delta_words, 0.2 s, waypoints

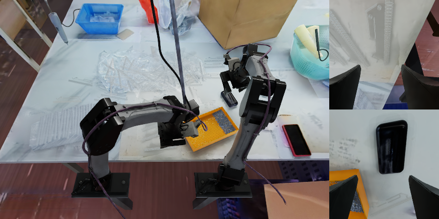R 342 744 594, -10 95 30, 95 0 31, 78. L -6 765 339, -2 100 1, 14 1 -99, 62. Camera 838, 0 84 54, 100 0 0

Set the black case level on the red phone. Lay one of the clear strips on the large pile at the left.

R down 12 away 4 ccw 1 tipleft 1 close 1 L right 6 down 11 near 3 tipnear 1 cw 1 open 1
